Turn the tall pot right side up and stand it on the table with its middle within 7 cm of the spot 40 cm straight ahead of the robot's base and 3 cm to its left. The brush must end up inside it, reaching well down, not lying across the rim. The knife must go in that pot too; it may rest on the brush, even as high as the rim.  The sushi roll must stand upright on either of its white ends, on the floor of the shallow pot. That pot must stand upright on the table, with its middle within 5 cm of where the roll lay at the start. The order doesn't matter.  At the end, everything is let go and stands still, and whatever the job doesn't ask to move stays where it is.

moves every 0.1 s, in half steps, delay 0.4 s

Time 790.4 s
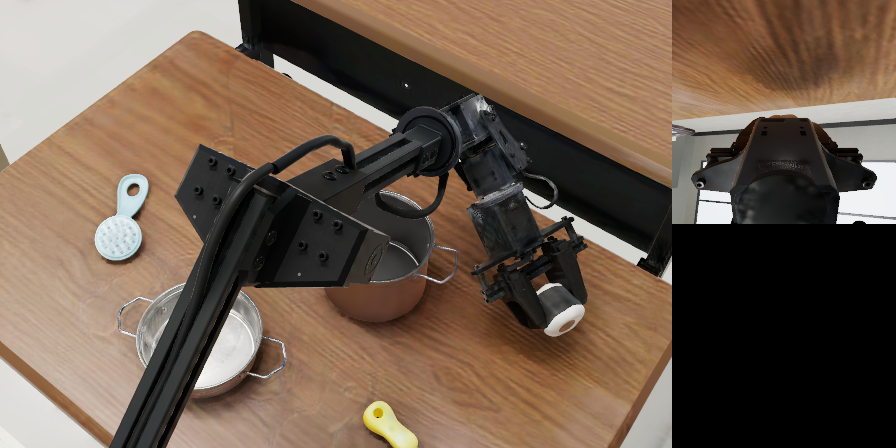C553 R541642334543559432415501447030

R499494496
hold
hold
hold
hold
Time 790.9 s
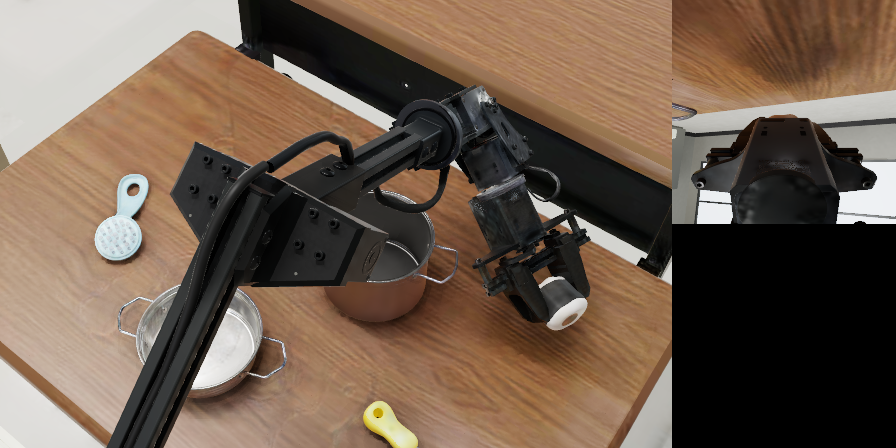C553 R541642334543559432415501447030

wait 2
R479492493509494491500
R458482485518488484500
R451474482528484480500
R446470491534482479500
R446474491536484483500
R450478490537486487500
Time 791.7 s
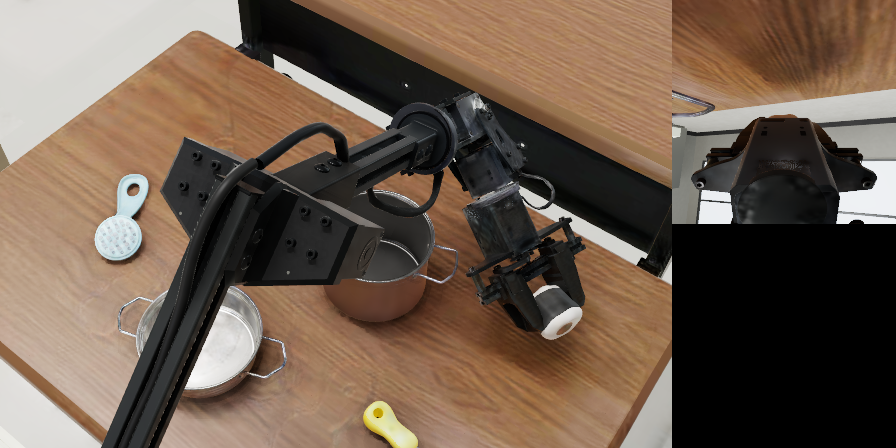C553 R538641330546559434415506447030

R453480494537488489500
R455482494539488491500
R453486498540488495500
R453488498540490497500
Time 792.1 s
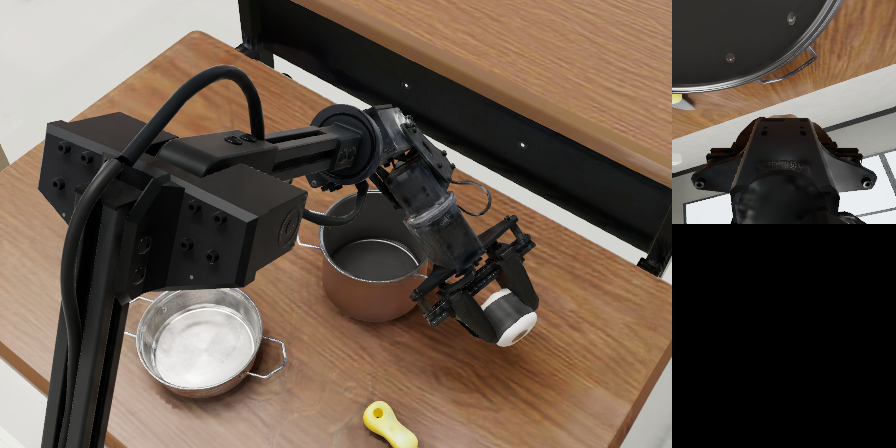C553 R527636328559566454423529443029

R454490502542490499500
R452492502540490501500
R452494502541492505500
R452498504541492507500
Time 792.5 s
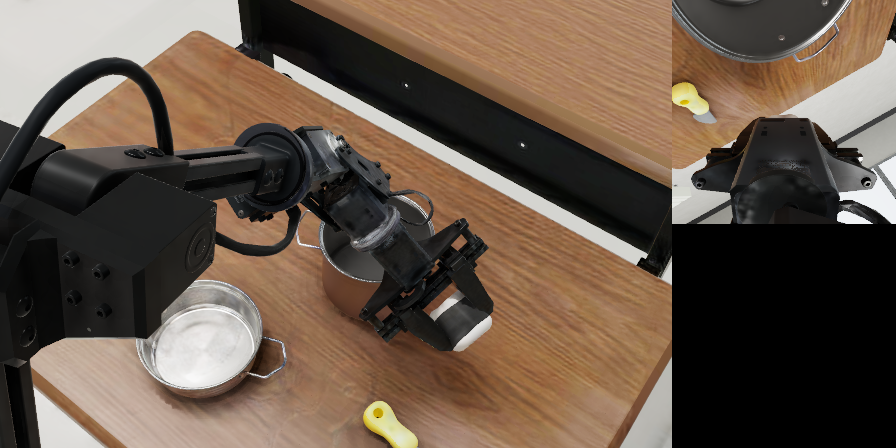C553 R519634326564572475428547449029

R452498506539492509500
R450498507538494511500
R450498507538494513500
R451498508538494515500
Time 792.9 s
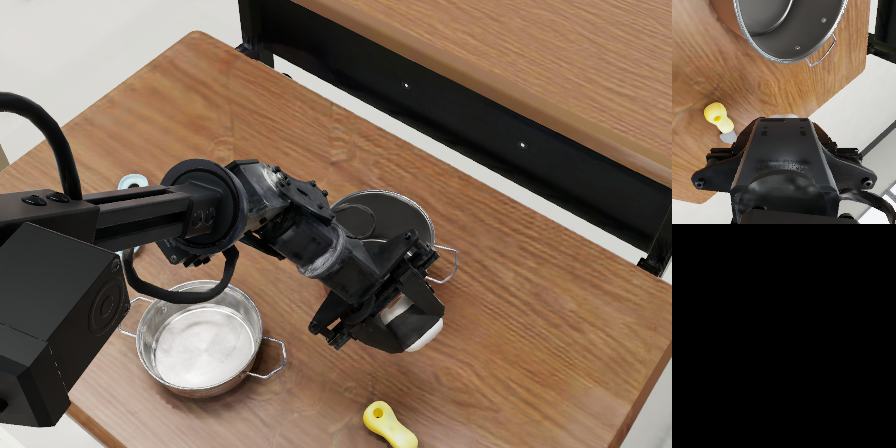C553 R510633326564577499429558461029

R451500508537494519500
R451502508535496522500
R451504508533498524500
R449506513531496524500
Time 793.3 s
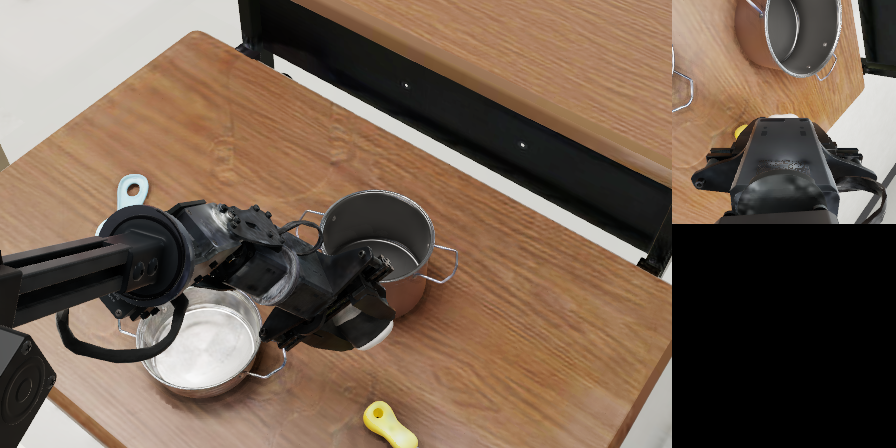C553 R500633327557580521424560475029

R449506513528498529500
R449508513526498531500
R452508516525500533500
R452510516521500536500
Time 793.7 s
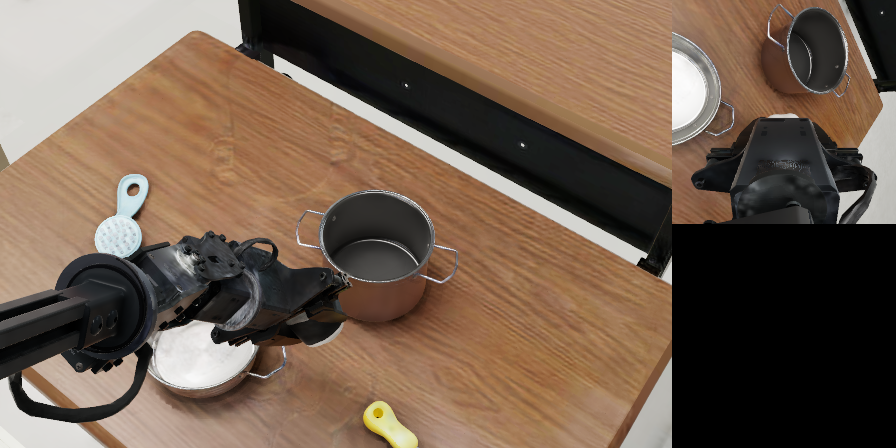C553 R491634329544580541416553488029

R452512516517502536500
R452514516513500537500
R452524516513500537500
R471518508501498526500
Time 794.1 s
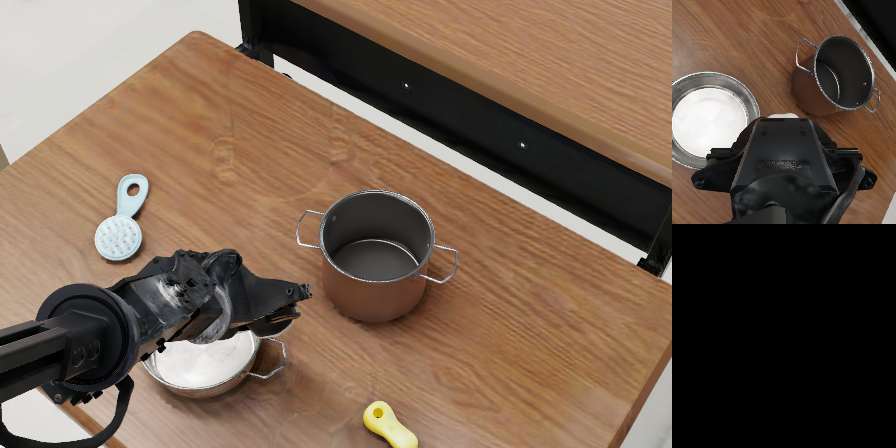C553 R482635332526579555406534496029

R472522506495496527500
R479528507495498523500
R487538506494498515500
R490536503493500511500
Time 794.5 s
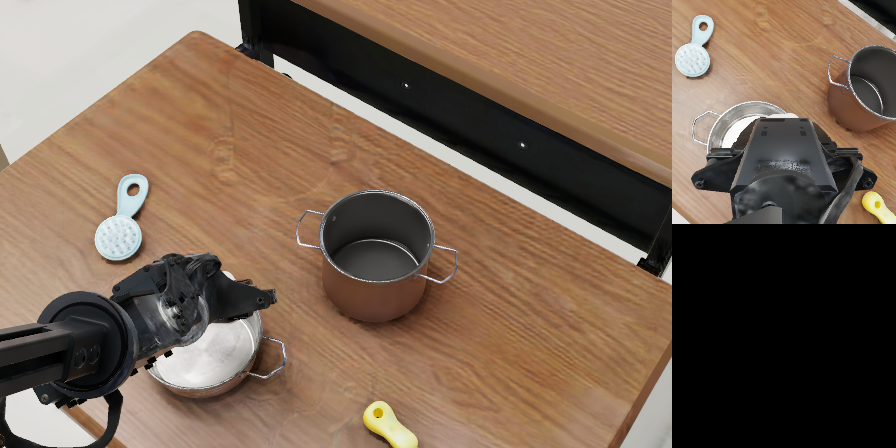C553 R474638335511578562401514500029

R492528503495500511500
R497520504499500508500
R499516504
R501516504
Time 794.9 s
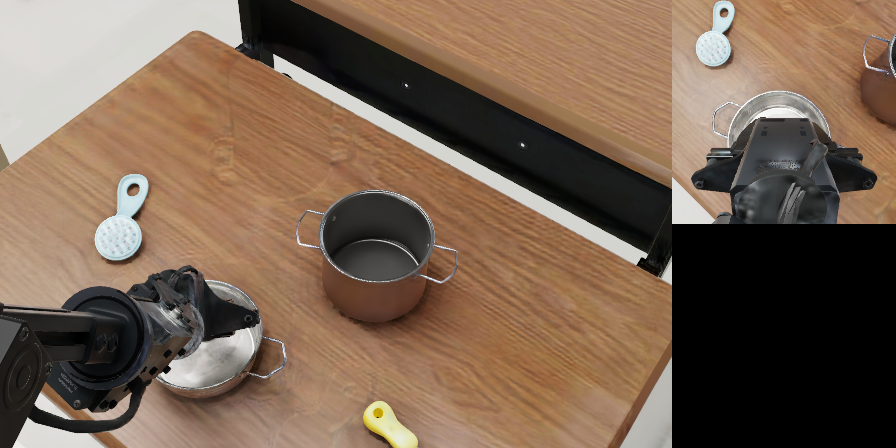C553 R470644335500582558400503497029

R501516504
R501516504
R501514504
R501508504500500502518
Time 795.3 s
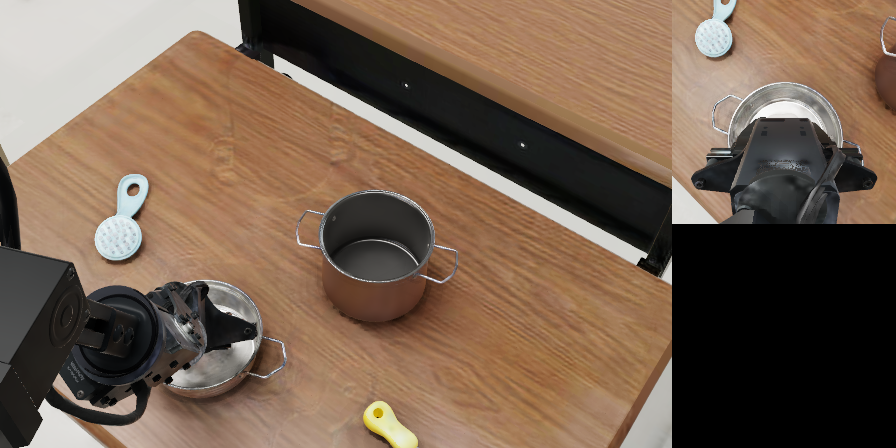C553 R469648335498582557400500496029

R500504502500500502518
R501500504500502502511
hold
R501500504
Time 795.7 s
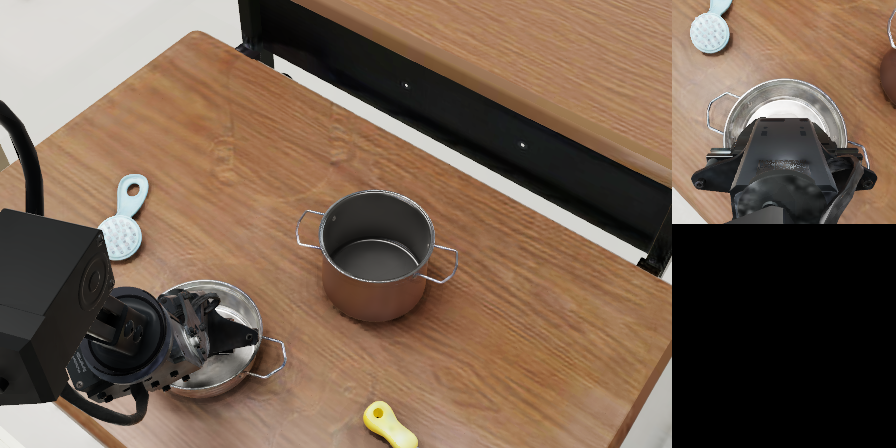C553 R469650335497582557400500496034

R501500504
hold
hold
hold
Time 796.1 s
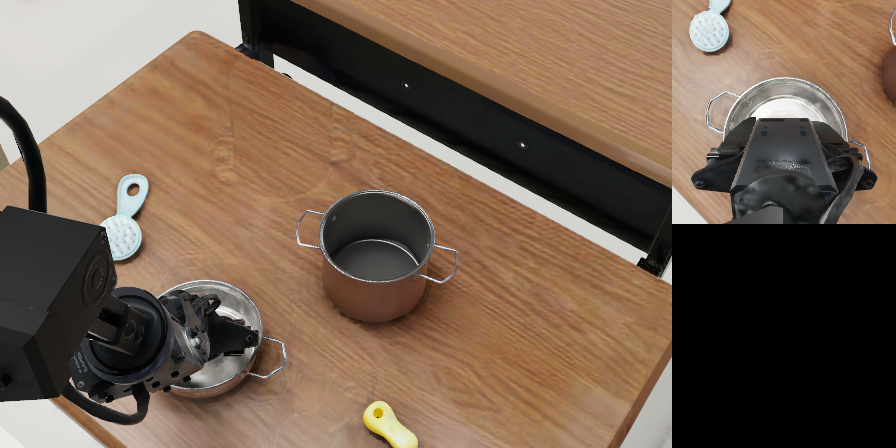C553 R469650335497582557400500496046

hold
hold
hold
hold
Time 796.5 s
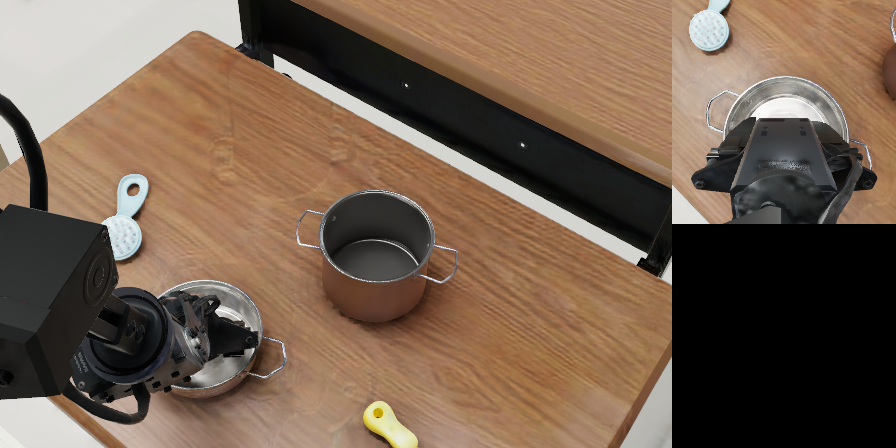C553 R469650335497582556400499496046

hold
R500482500
R500464500502500502500
R499448510505500493500
R498444518506498485500
R483454543505496477500
R470468560506496469500
R469480542498492482500
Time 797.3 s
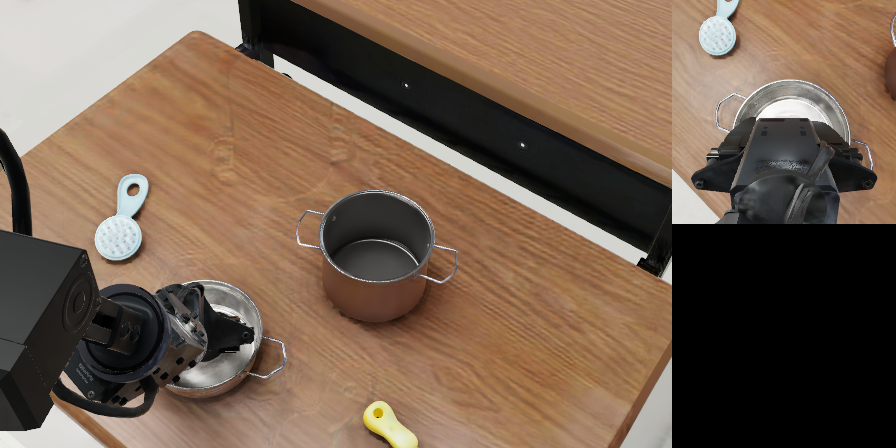C553 R469646335496583556400497498046

R469488528492492489500
R475488542487502490500
R464488561482506488500
R456492566480506486500
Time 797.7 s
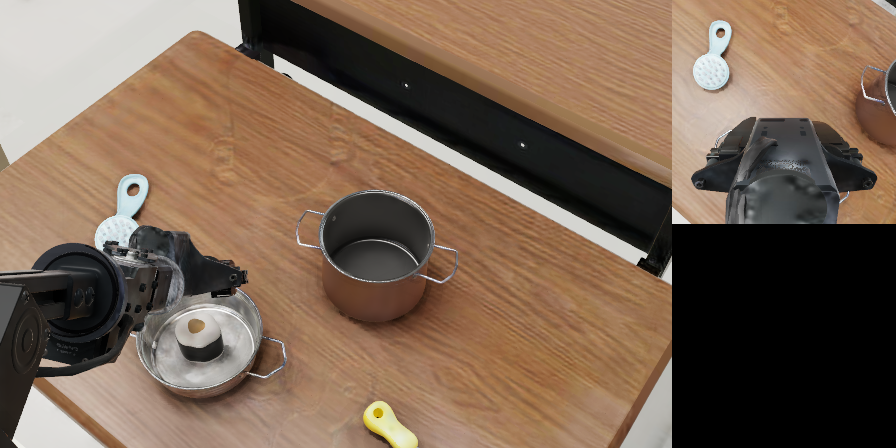C553 R466639343509580559401514497046

R465496541487500492500
R465506541482502498500
R468512549472510502500
R470510546478508503500
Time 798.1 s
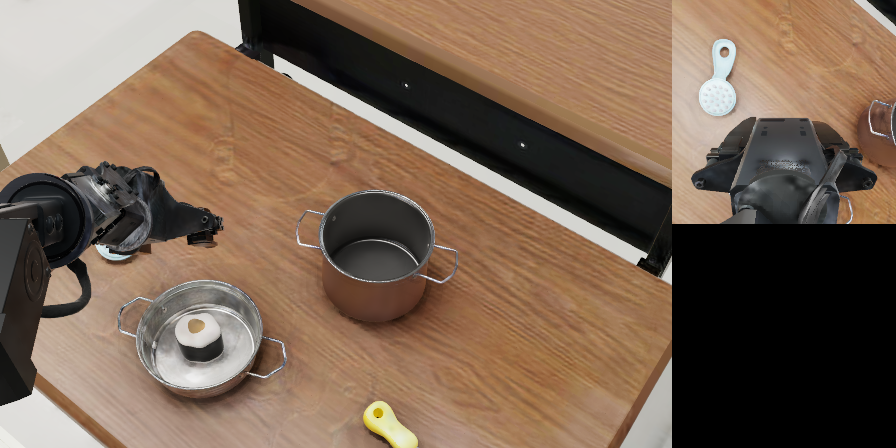C553 R463637354520585549402522501046

R469518540475506507500
R469526540467508512500
R476520529479506509500
R479522523481502511500
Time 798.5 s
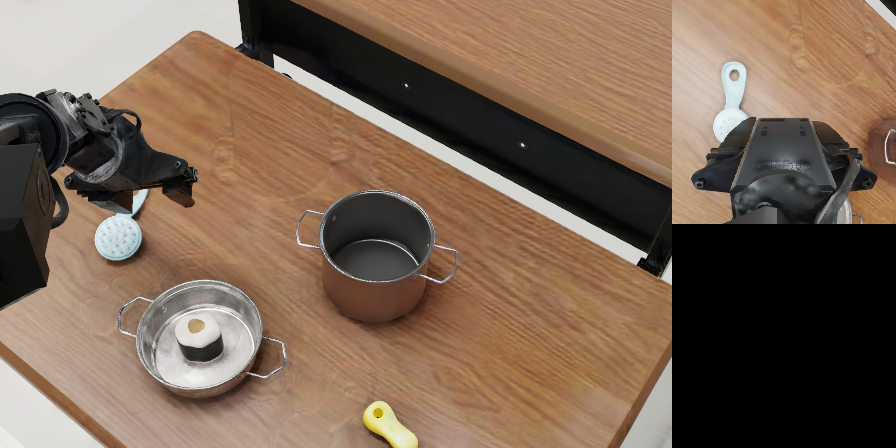C553 R458637363522591536403522504046

R481522521478502513500
R483524524480502515500
R488518514485502510500
R491514511489500509500
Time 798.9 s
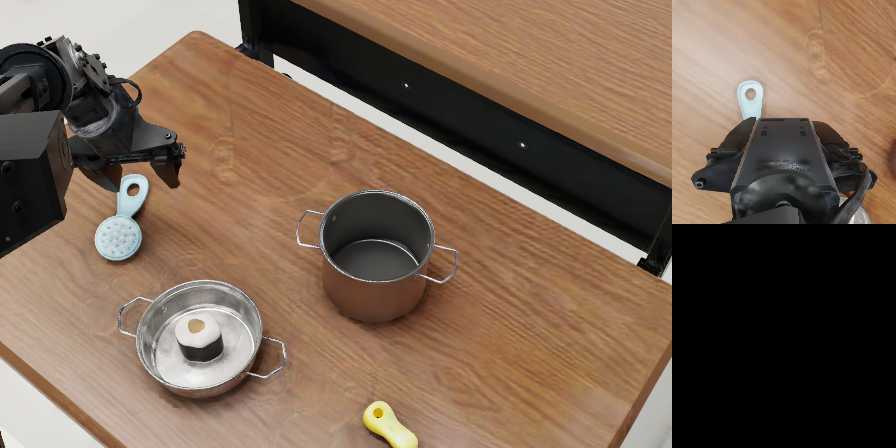C553 R454641369516597520401516505046

R491512509489500509500
R493512509489500509500
R493512507489498509500
R491510509491498509500
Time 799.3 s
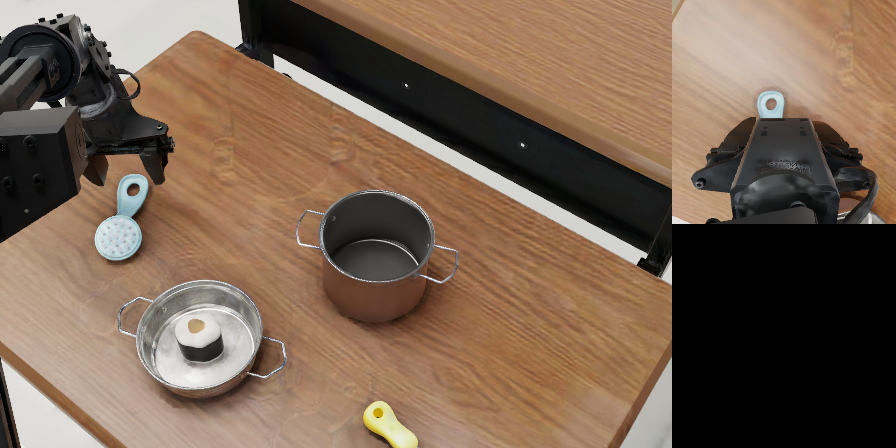C553 R450644373509599510400508504046

R493510509491500509500
R493510505491500509500
R496506501495498505500
hold
